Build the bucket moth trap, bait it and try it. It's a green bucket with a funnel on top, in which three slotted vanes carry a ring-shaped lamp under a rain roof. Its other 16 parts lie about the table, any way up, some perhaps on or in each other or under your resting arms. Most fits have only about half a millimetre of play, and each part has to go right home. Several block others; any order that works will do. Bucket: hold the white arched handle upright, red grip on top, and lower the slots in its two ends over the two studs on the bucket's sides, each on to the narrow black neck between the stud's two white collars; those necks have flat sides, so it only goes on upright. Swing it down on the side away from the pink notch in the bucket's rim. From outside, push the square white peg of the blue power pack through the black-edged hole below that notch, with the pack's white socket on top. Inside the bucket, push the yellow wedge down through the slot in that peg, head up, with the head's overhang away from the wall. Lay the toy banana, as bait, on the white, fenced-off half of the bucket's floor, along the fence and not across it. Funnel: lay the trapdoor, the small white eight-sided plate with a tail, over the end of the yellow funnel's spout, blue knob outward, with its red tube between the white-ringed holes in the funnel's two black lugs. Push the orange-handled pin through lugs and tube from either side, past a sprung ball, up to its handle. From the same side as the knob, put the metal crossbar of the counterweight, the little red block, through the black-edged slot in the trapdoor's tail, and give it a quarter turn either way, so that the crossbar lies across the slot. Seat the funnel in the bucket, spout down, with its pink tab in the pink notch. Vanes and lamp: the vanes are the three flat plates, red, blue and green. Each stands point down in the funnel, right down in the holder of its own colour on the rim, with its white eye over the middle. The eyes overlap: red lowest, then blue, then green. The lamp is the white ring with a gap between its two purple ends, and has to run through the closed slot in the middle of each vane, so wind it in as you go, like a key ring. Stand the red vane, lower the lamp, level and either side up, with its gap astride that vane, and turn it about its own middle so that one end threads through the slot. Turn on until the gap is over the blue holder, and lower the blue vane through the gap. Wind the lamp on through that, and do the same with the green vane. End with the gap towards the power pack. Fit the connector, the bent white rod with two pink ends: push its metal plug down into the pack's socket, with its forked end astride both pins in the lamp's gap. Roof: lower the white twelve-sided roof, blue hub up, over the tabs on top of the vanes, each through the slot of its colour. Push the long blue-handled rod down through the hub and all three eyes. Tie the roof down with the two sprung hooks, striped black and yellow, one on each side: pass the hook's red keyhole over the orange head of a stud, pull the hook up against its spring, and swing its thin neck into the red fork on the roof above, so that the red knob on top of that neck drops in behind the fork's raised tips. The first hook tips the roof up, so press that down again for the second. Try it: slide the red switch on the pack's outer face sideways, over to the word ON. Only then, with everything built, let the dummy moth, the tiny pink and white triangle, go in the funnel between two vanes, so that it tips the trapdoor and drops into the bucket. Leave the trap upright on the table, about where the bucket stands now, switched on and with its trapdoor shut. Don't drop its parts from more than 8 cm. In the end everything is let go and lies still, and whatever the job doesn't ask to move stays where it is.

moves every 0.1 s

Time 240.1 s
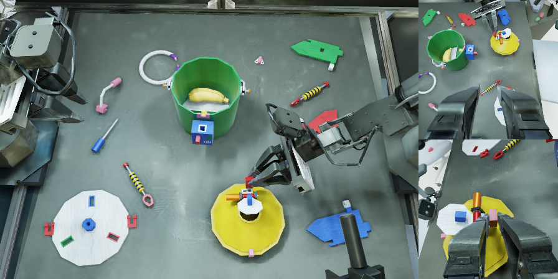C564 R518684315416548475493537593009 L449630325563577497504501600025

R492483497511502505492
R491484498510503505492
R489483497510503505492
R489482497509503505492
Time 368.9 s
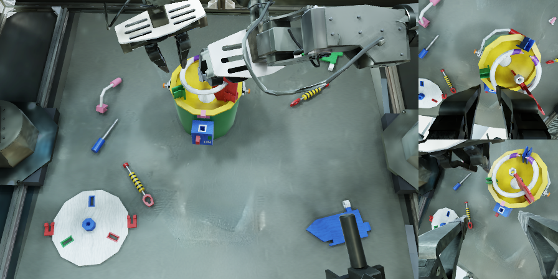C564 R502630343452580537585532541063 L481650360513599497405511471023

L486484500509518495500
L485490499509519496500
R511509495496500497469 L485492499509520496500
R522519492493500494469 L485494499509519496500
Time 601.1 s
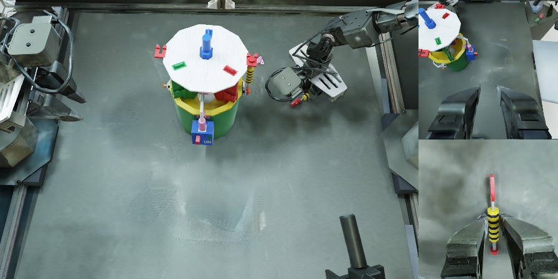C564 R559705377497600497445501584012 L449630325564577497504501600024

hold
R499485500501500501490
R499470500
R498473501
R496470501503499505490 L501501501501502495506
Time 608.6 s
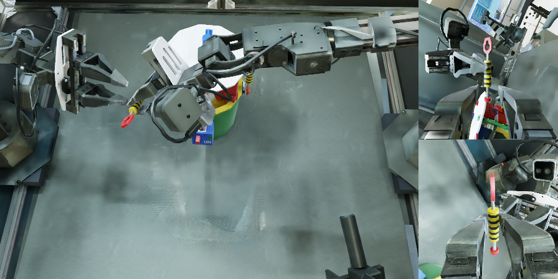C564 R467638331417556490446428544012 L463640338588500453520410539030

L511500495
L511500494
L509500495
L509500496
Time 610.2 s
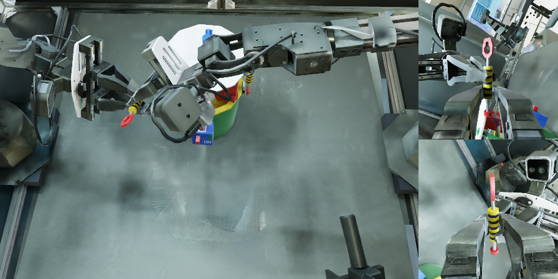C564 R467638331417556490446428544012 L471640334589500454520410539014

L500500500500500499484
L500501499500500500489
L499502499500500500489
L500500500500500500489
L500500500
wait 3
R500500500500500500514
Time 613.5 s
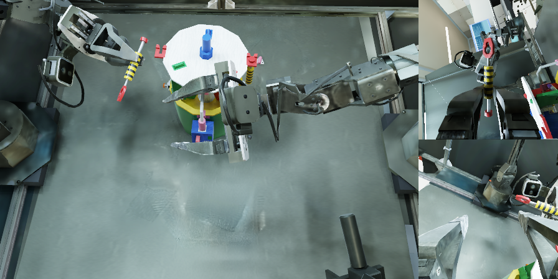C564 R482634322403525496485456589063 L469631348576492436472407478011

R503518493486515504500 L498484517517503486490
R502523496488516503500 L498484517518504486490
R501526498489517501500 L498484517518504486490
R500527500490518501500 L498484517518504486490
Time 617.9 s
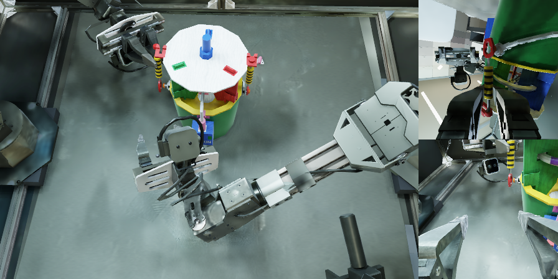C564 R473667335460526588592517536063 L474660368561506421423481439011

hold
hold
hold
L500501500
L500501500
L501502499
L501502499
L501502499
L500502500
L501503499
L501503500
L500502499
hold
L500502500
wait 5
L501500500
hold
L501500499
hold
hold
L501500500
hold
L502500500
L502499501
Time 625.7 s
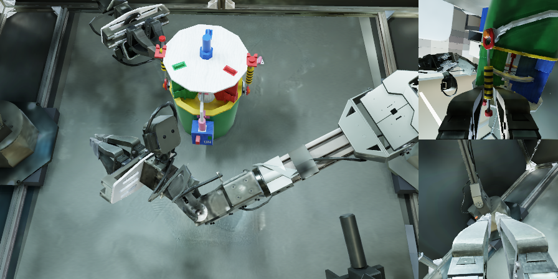C564 R449647322419502559552550569005 L477655369562506422424481438011

R481462471497480512500
R483463471497479510500
R486464468498478508500
R489466466499478506500
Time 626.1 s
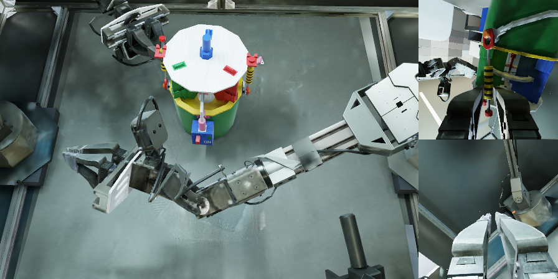C564 R441636309406493533524557578005 L477655369562506422424481438011

R492469466499478505500
R495475465499477503500
R498476465500477501500
R502482466501478497500
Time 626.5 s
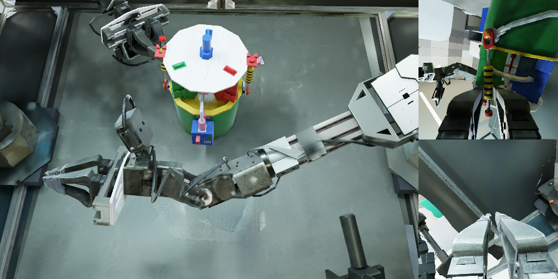C564 R439631297400492506500559581005 L477655369562506422424481438011

R505486467502479495500
R509491469502480492500
R511495473503481491500
R514501480504483488500
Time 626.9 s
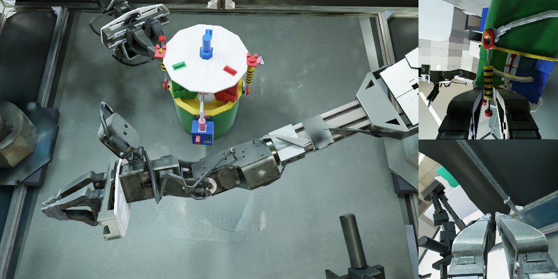C564 R441631285402504481487557581005 L477655369562506422424481438011

R515507487506485485500
R517510494506489483500
R518513502506493482500
R519515511509497481500
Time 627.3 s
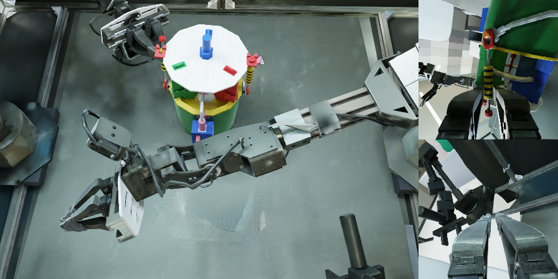C564 R445637282408523469487557581005 L477655369562506422424481438011

R520515518512500482500
R520513526512503482500
R519513531511506482500
R519510536510509484500
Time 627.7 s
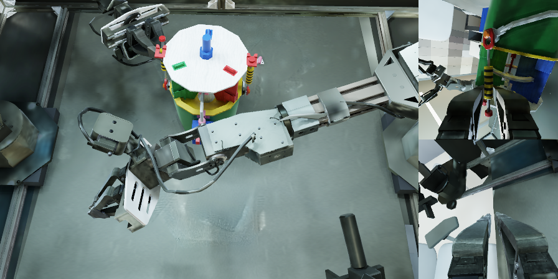C564 R453647291418552478505545589005 L477655369562506422424481438011

R518506538509510486500
R513498527506507492500
R513498529506509492500
R514498533507511492500
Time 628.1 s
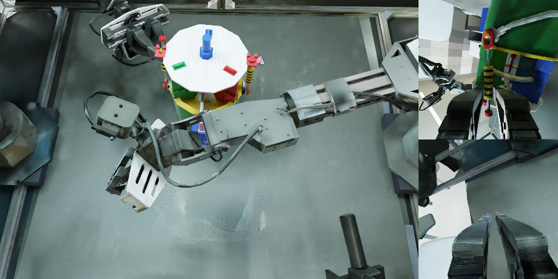C564 R458650302424565492520535592005 L477655369562506422424481438011

R513497527506510493500
R513493530506511494500
R515494534507513494500
R512492530505511496500
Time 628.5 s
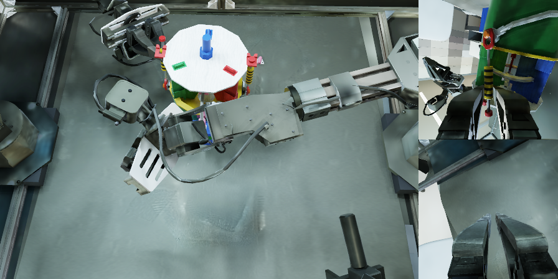C564 R463651312431572508536524590005 L477655369562506422424481438011

R513490532506512496500
R515489536507514496500
R513490530505513497500
R513486531505513498500
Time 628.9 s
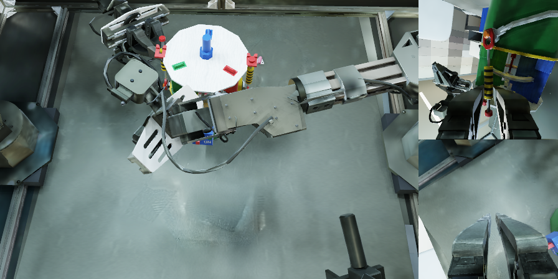C564 R468650323438574524550515585005 L477655369562506422424481438011

R516485534506515498500
R513484530506513499500
R515483530506514500500
R516481533507515501500
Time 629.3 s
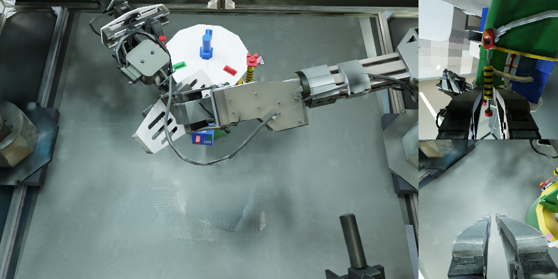C564 R472648332444574538562507578005 L477655369562506422424481438011

R514481528506513501500
R516482529506514501500
R518481531507516501500
R516482525506513502500
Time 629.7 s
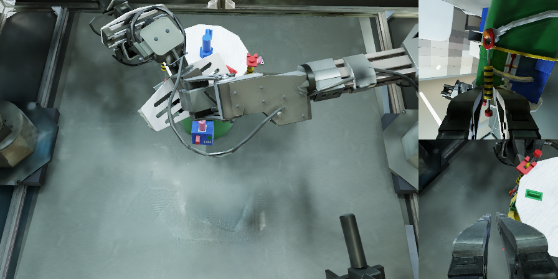C564 R478643342452570553575501566005 L477655369562506422424481438011

R516480527506514503500
R519476529507516504500
R517481524506513502500
R519478526507515503500
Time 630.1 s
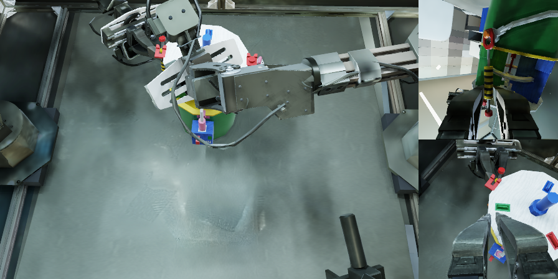C564 R485637352462564567586497551005 L477655369562506422424481438011

R523475528508517505500
R526470530509520507500
R528470530510520507500
R523480523508515505500
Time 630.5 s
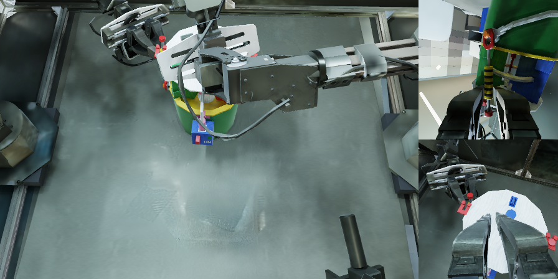C564 R493629361475554580595498531005 L477655369562506422424481438011

R516489516505510503500
R511495510503507503500
R507498507502505502500
R505501504502503501500
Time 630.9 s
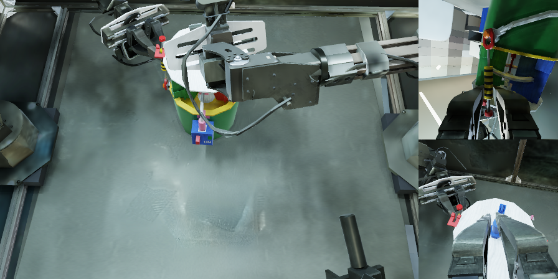C564 R496627364479551583597500524005 L477655369562506422424481438012

R503504503
R503506502
R502505502
R501502501
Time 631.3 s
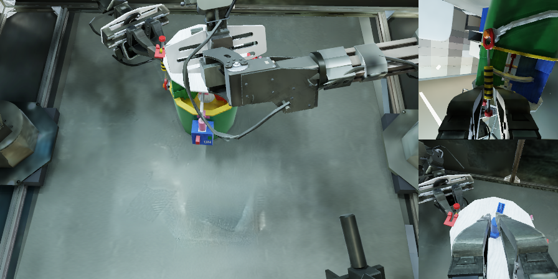C564 R496630364480550584597499524005 L477655369562506422424481438012

R502500501
R502499501
R501498501
R501498501
R501498501
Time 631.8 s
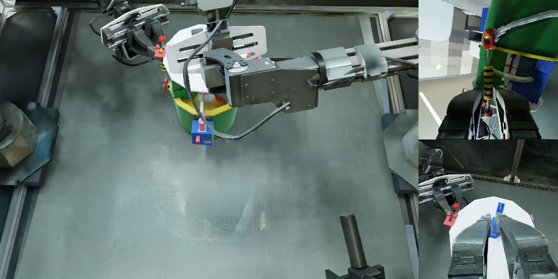C564 R497630364480550584597499523005 L477655369562506422424481438012

R501498501
hold
hold
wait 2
R500503501
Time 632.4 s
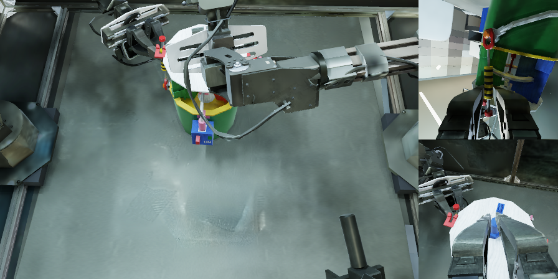C564 R497630364480550584597500523005 L477655369562506422424481438012

R500505501
R500506501
R500506501
R499505500
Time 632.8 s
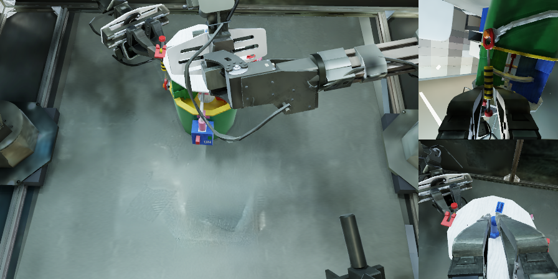C564 R497632365480550584597500523005 L477655369562506422424481438012

R500505500
R499504499
R499504500
R499504499
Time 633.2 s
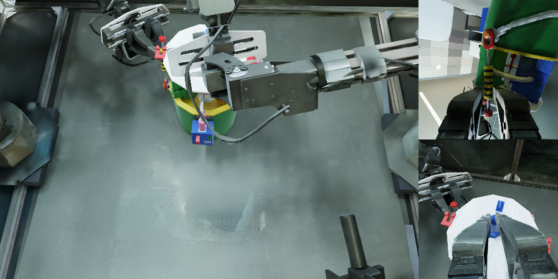C564 R497633365480550585597500523005 L477655369562506422424481438012

R500505500
R500504499
R500504500
R499504499
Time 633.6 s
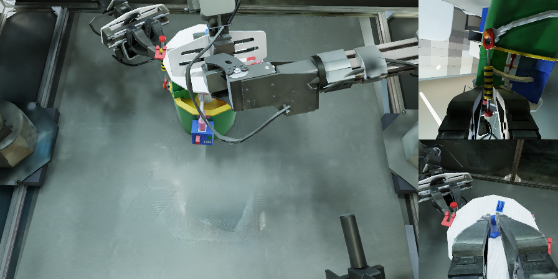C564 R497633365480549585597501523005 L477655369562506422424481438012

R500504500
R499504499
R500504500
R500503499
R500504499
R500503500
R500504499
R500503499
R500503500
R500502499
hold
R499502500
hold
R499503499
R500502500
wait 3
R500502500
R500504500
R500504500
R500504499
R500504500
R500503499
R500504500
R501505500
R501504500
R500504500
R501504500
R501504500
R500504500
R500504499
R500504500
R500504500
R500504500
R500504500
R500504500 L500499499502500500490
R500504500 L500499496504500500490
R500504500 L500498495506500500490
R501505500 L500499494507500500490
R501504500 L500500494507501500490
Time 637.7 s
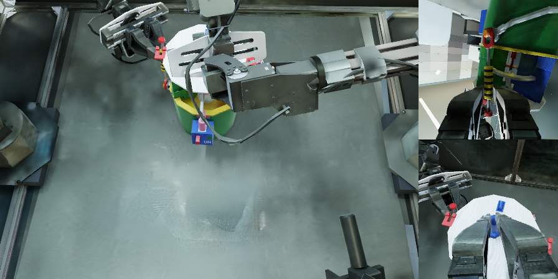C564 R497633365479549585597501523005 L477655368562511423424485437012

R501504500 L500501493507501500490
R500504500 L500501494507501499490
R501504500 L500500493507501499490
R500503500 L501500493507500499490
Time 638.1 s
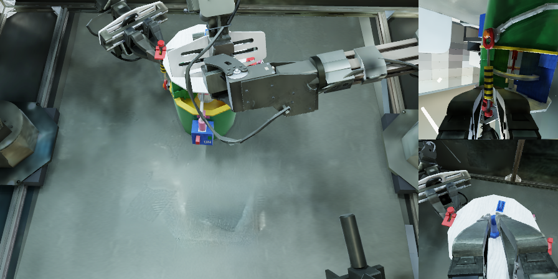C564 R497633365479549585597501523005 L477655366562516423424491436012

R500504499 L501501493507500500490
R500504500 L500501494507501500490
R500504500 L500500494506501499490
R500504500 L500501494506501499490
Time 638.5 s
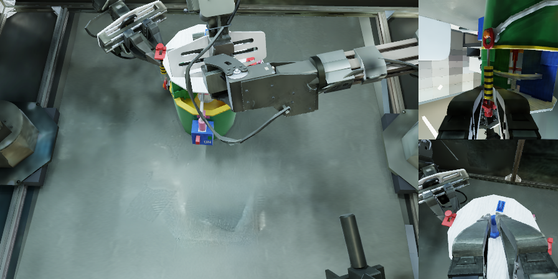C564 R497633365479549585597501523005 L476655365562521425424495435011

R500504500 L500501494505501499490
R500504499 L500501494505501499490
R500503499 L501501494506501500490
R501504500 L501501495504501500490
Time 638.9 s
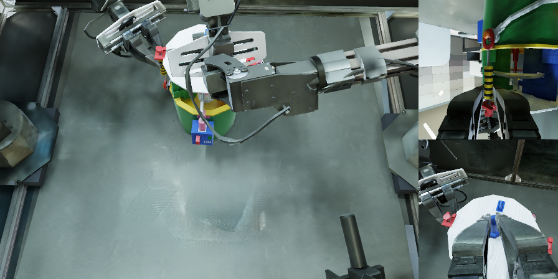C564 R497633365479549585597501523005 L476655364562525426424500435011

R501503500 L501501497
R501504500 L500501497
R500503499 L501500498
R500505500 L501500498
R501504500 L501500498
R501504500 L500500498
R501504500
R501504500
R500504500
R500504500
R501505500
R501504500
R500504500 L500501499
R501504500 L500502499
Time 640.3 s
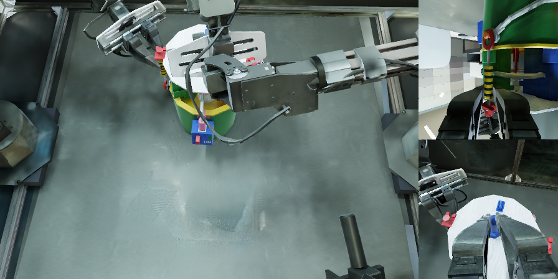C564 R497633365479549585597501523005 L476655364562526426424501436011

R500504500 L501504500
R500504500 L500505499
R501504500 L500506499499499501490
R501503500 L500507500
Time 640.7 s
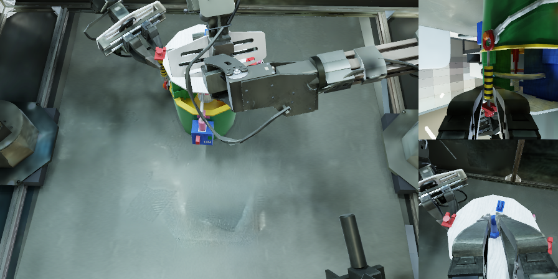C564 R497633365479549585597501523005 L476656364563526427424501435011

R500504500 L500506500
R500504500 L500505499
R501504500 L500505500
R500504500 L500505500
R500504499 L500504500
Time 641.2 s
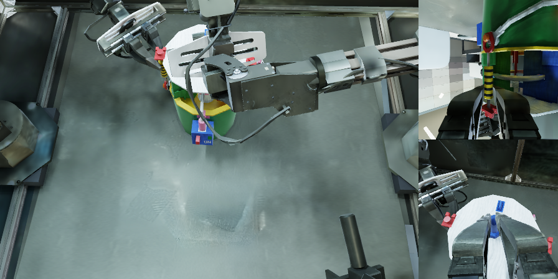C564 R497633365479549585597501523005 L476657364563526427424501435011

R501504500 L500503499
R501504500 L500502500
R500504499
R501504500
R501504500
R501505500
R501504500
R500504499
R501504500 L499501500500500500516
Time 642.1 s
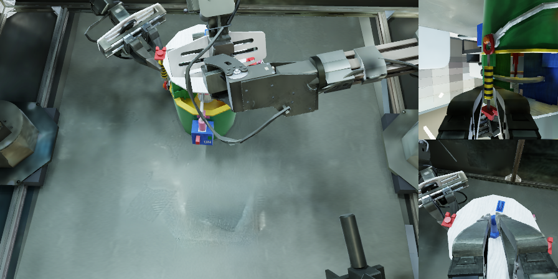C564 R497633365479549585597501523005 L476657363563526427424501435012

R501504500 L500500500500500500516
R500504500 L500500500500500500513
R500504499
R501504500 L500500502
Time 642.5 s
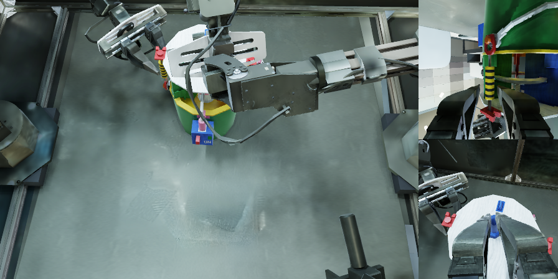C564 R497633365479549585597501523005 L477657363562526426424500435026

R500504500 L500500502
R501503499
R501504500
R501504500
R500503499
R501504500
R501503500
R501504500
R501504500
R500504499
R501504500
R500504499
R501504500
R501504500
R501503500
R501504500
R500505499
R501503500
R500504499
R501504500
R500504499
R501504500 L491495511500499500500
R501504500 L482491521500498500500
R501503500 L480488523499490502500
R500504500 L484486518497484503500
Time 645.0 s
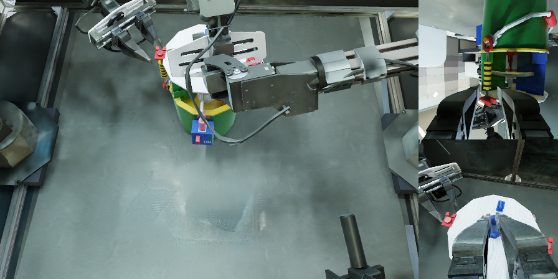C564 R497633365479549585597501523005 L472655370568526431429498430026

R501504500 L489489508496481504500
R500503500 L492493504494479505500
R500504499 L495495500494479504500
R501504500 L496495499494479504500
